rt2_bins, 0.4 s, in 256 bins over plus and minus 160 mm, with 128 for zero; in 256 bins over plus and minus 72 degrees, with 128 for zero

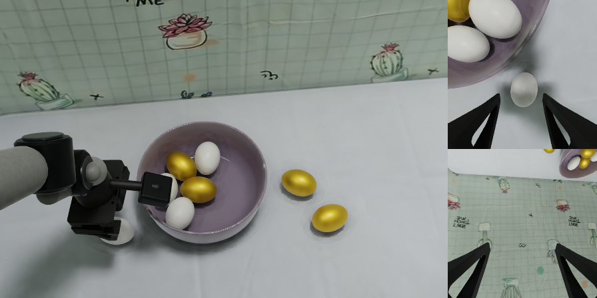R 279 -248 400, 80 3 -60, -1 100 3, 89. L 423 176 59, -4 -12 -99, -97 25 1, 58. Camera 23 81 848, 53 -10 -84, -19 -98 0

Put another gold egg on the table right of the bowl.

0 128 128 128 128 128 128 3 144 73 165 135 125 126 88
